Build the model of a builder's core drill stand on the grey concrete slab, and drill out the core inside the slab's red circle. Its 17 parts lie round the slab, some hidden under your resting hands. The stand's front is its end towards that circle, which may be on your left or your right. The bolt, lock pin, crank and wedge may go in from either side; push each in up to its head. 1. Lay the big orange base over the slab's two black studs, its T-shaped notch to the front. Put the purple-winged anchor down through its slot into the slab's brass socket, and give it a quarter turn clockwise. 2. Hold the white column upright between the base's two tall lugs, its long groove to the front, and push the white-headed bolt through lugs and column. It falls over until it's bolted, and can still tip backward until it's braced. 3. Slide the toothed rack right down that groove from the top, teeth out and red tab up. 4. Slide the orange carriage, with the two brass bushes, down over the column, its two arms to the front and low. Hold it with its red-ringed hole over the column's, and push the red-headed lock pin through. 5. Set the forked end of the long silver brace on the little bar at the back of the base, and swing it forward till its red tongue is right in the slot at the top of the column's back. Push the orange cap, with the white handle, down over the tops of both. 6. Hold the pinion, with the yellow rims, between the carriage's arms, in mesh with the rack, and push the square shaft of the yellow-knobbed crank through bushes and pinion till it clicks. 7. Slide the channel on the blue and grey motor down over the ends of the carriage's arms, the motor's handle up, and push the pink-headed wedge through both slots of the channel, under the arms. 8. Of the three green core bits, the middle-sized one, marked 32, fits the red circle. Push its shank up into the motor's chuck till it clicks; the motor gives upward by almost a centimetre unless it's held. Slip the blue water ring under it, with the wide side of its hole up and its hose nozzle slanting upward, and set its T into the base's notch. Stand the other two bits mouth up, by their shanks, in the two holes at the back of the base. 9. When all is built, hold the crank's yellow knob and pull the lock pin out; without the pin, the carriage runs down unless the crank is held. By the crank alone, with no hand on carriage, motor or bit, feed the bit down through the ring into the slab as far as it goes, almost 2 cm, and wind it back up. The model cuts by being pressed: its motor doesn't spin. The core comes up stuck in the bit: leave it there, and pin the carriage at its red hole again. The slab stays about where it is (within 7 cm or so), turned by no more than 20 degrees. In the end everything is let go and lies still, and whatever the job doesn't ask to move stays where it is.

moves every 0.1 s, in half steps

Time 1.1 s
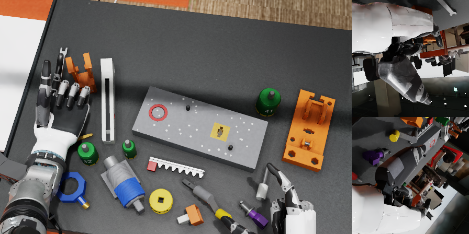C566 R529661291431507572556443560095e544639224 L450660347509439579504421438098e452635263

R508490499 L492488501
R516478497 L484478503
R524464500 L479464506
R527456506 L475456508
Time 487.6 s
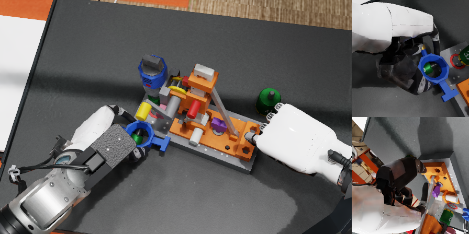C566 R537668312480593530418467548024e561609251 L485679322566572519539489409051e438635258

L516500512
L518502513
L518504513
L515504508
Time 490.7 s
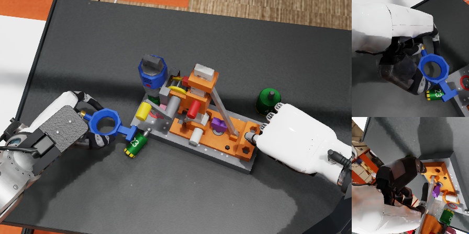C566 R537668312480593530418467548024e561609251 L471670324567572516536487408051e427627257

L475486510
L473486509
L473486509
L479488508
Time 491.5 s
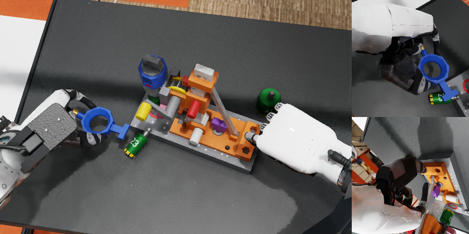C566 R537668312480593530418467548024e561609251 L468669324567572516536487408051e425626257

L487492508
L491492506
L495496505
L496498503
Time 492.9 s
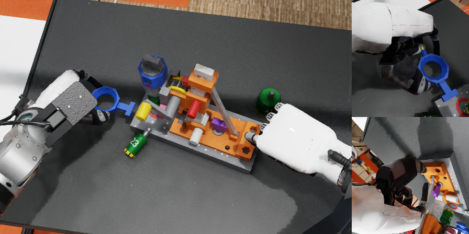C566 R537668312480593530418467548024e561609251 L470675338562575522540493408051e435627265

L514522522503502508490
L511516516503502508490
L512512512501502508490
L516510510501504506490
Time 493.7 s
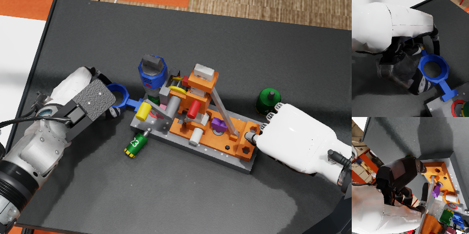C566 R537668312480593530418467548024e561609251 L473680342559577523541496409051e442628269

L511502502503504504490
L508498501
L511496502
L510498500
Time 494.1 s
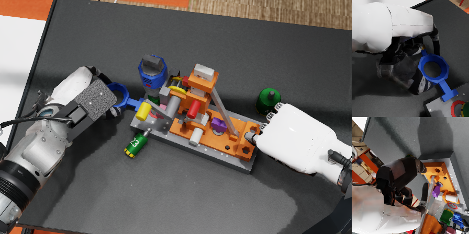C566 R537668312480593530418467548024e561609251 L473680342559577523541497409051e442628269

L508498501
L506500499
L504498501
L504498501
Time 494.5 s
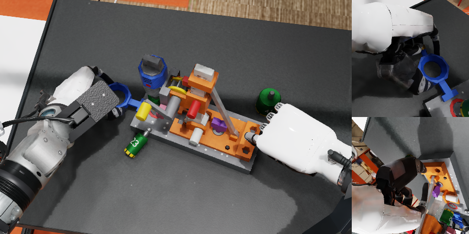C566 R537668312480593530418467548024e561609251 L474680342559578523539498408051e443628269

hold
hold
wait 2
L511500494
L525500490
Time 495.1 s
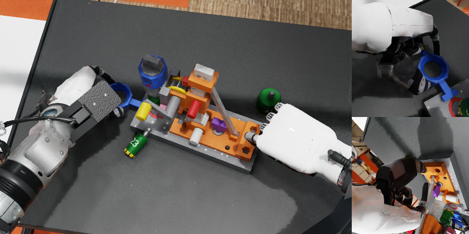C566 R537668312480593530418467548024e561609251 L475680342558578523539498408051e443628269

L534500486
L534502484
L532504483
L532504483498500498490
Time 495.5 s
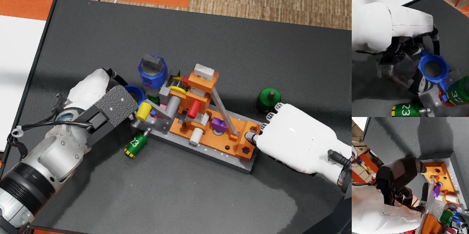C566 R537668312480593530418467548024e561609251 L481679340558578523539499408051e445629269

L530506483495500493490
L526506484492500487490
L526506486492498487490
L526504488494498487490
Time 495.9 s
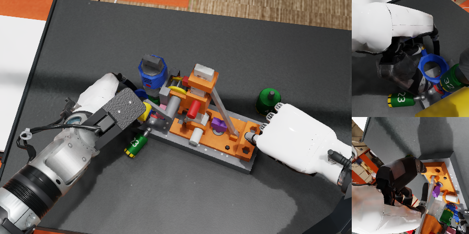C566 R537668312480593530418467548024e561609251 L486680338562576521538495408051e446630269

L526502488496498490490
L521502490497498494490
L519502491
L517502493
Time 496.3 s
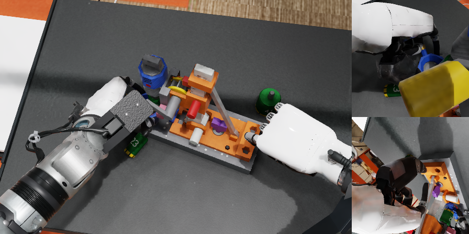C566 R537668312480593530418467548025e561609251 L489680337564574521539493408051e448630268

L518500497
L516500497
L516502497
L514502500498500502490
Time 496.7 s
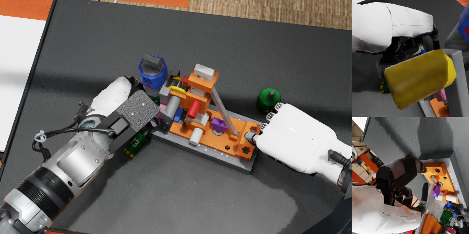C566 R537668312480593530418467548025e561609251 L492680337564574521539493408051e449630269

L514502498
L506502497
hold
hold
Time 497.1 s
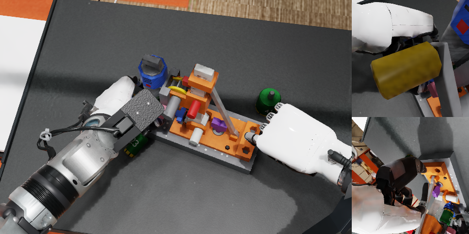C566 R537668312480593530418467548025e561609251 L492680337563575521539493408051e451630269

L504500497
L504500497
hold
hold
hold
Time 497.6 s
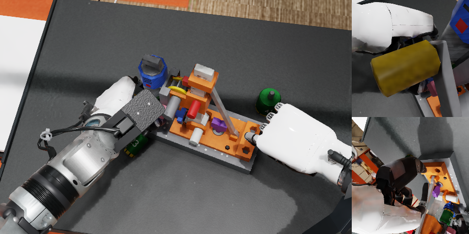C566 R537668312480593530418467548025e561609251 L493680337563575520539493408051e451630269

hold
L502502498503500504490
L502504498506498509490
L502506498509500515490
L498508498507500517490
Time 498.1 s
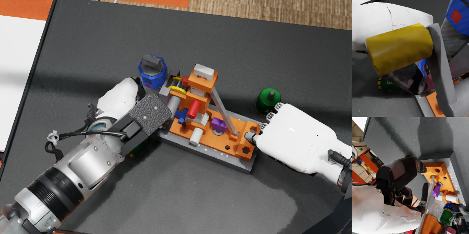C566 R537668312480593530418467548025e561609251 L493680336560577523539497408051e452630269

L498506500506500511490
L496506499501500508490
L494506499501500506490
L494508499
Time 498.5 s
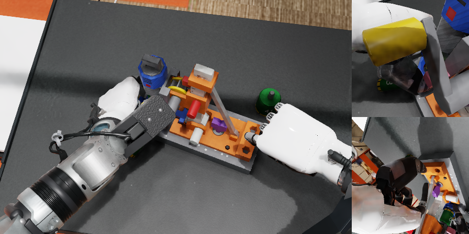C566 R537668312480593530418467548025e561609251 L494680337558578524539499408051e452630269

L496508499
L496508499
L496508499
L496508499
L496506499
L496506499
L496506499
L496508499
L496508499
L496506499
L495504497
L495504497
L495504497
L495504497
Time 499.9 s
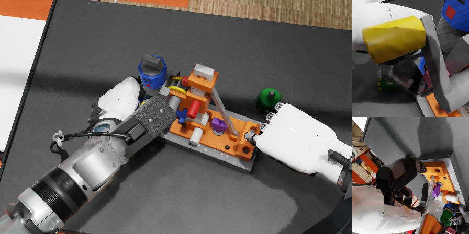C566 R537668312480593530418467548025e561609251 L493680336557578524539500408051e452630269

L495504497
L494504499
L494504499
L496506499
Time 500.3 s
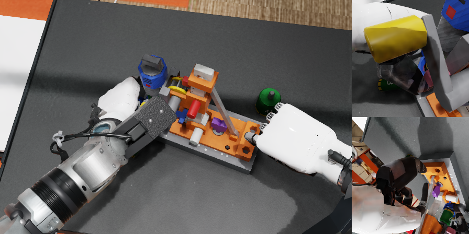C566 R537668312480593530418467548025e561609251 L493680336557578524539500408051e452630269

L496506499
L496506499
L496506499
L496506499
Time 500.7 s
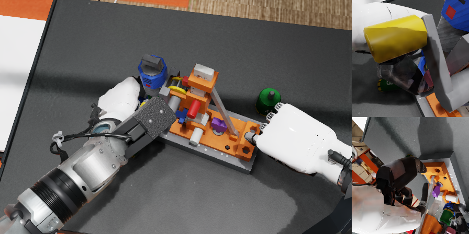C566 R537668312480593530418467548025e561609251 L493680336557578524539500408051e452630269

L496506499
L496506499
L496506499
L496506499
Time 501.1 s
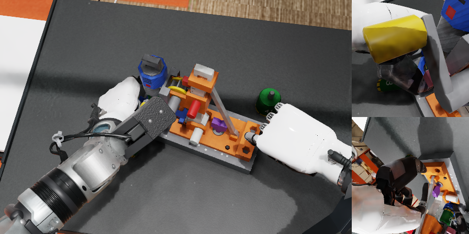C566 R537668312480593530418467548025e561609251 L494680337558578524538501408051e452630269

L495504497
L495504497
L497504496
L498504498
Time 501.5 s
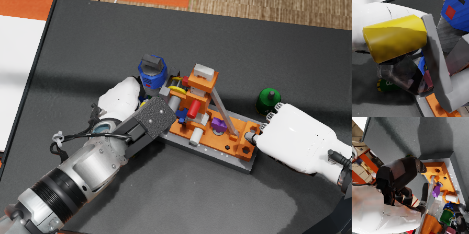C566 R537668312480593530418467548025e561609251 L493680337557578524539501408051e452630269

L498504498
L498504498
L498504498
L498504498
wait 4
L498502498
L498500498
hold
hold
L498500498
L498500498
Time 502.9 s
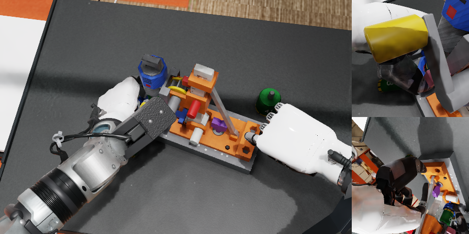C566 R537668312480593530418467548025e561609251 L493680336557579524539501408051e452631269

L498500498
L500498498
L500500498
hold
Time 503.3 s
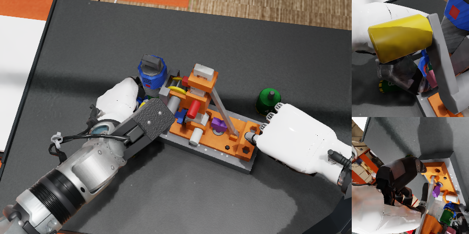C566 R537668312480593530418467548025e561609251 L493680336557579525539501408051e452631269

L502502500
L500504500
L500506498
L500504500
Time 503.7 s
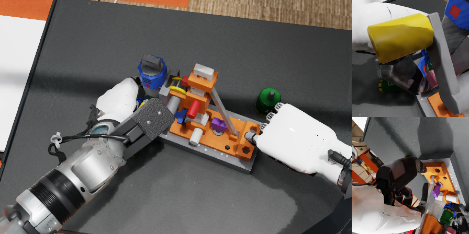C566 R537668312480593530418467548025e561609251 L493680336557578524539501408051e452631269

hold
L500504498
hold
hold
L504502501498500502490
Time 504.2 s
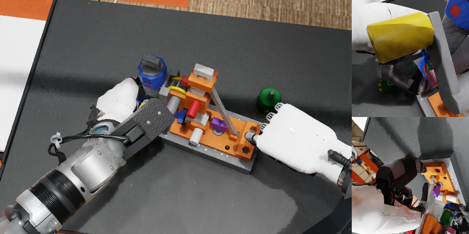C566 R537668312480593530418467548025e561609251 L493680336557578524539501408051e452631269

L507500503495500507490
L504506501495500507490
L502506502
L504502501
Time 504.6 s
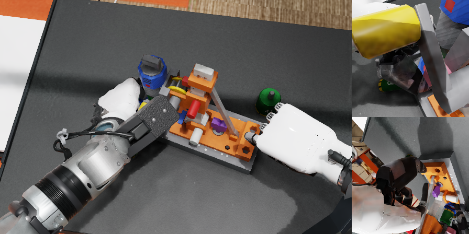C566 R537668312480593530418467548025e561609251 L493681336554581523539500408051e454630270

hold
hold
hold
hold
L502500500502502500514
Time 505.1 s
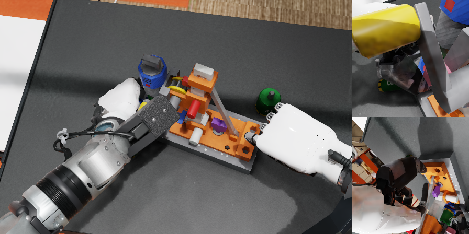C566 R537668312480593530418467548025e561609251 L493681336554581523539500408051e454630270

L504500499502502500509
L504500501502502500508
hold
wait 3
L502500500500500502510
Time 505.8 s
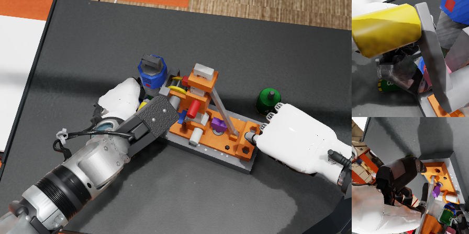C566 R537668312480593530418467548025e561609251 L493681337554581523539500408052e454630270

L504500499500500502510
L502500500500500502506
L504500499
L504500499
